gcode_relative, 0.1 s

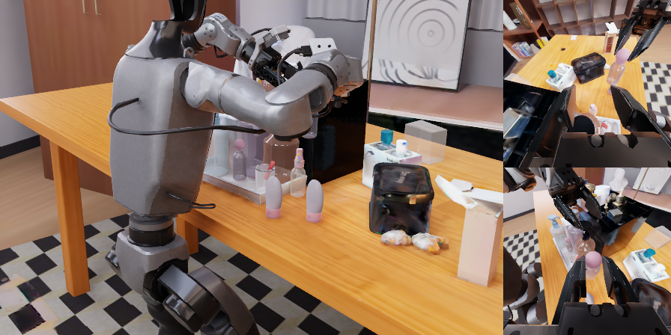R 240 -136 250, 39 82 -43, 90 -43 1, 23. L 278 -43 252, 28 -85 -45, -96 -28 -8, 50. Camera -593 -972 530, 59 73 -35, 78 -63 1

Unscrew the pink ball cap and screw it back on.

T1 G91 G1 X-3.9 Y-4.1 Z-1.2 A-0.3 B0.0 C0.6 S11.5
T2 G91 G1 X0.0 Y0.0 Z0.0 A0.0 B0.0 C0.0 S49.7
